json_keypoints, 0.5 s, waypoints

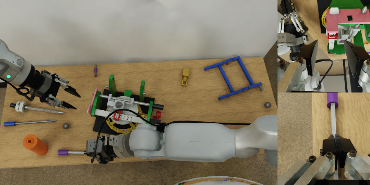R 341 223 237, 6 72 -70, 100 -8 1, 7. L 469 228 411, -15 -60 -79, 96 -28 2, 43. Camera 129 45 1214, 41 -3 -91, -6 -100 0
{"right": {"points": [333.2, 137.3, 320.4, 327.3, 224.2, 236.8, 353.9, 222.1, 237.0]}, "left": {"points": [487.2, 299.3, 505.5, 499.3, 218.9, 411.9, 438.7, 236.3, 410.4]}}

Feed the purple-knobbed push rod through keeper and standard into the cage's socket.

{"right": {"points": [335.8, 94.8, 426.5, 347.0, 176.7, 339.0, 366.6, 172.8, 340.1]}, "left": {"points": [449.6, 247.4, 605.1, 461.5, 161.8, 516.1, 404.9, 188.0, 505.7]}}
